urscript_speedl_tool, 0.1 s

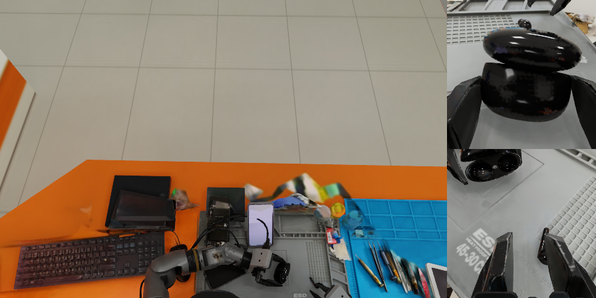R 256 1020 94, -53 59 61, 74 -2 67, 23. L 161 1036 141, 91 31 -27, -25 -9 -96, 61. Camera 1066, -1 88 47, 100 1 0

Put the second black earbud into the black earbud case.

speedl(in_tool([-0.018, 0.009, -0.013, -0.17, 0.10, 0.18]), a=5) # right
rq_move(185) # right
speedl(in_tool([0.000, 0.000, 0.000, 0.00, 0.00, 0.00]), a=5) # left
rq_move(98) # left
